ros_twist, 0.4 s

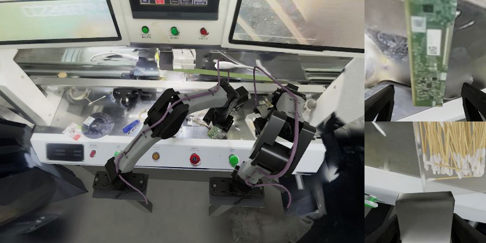R 209 -339 87, -1 1 -100, 26 -97 -1, 47. L 261 -155 28, -2 2 -100, -48 -88 -1, 65. Camera -178 -31 857, 48 3 -87, 5 -100 -1

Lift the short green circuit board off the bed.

right_twist: {linear: {x: 0.000, y: 0.000, z: 0.000}, angular: {x: 0.00, y: 0.00, z: 0.00}}
right_gripper: {position: 0.036}
left_twist: {linear: {x: -0.001, y: -0.001, z: -0.029}, angular: {x: 0.00, y: 0.00, z: 0.00}}
left_gripper: {position: 0.066}
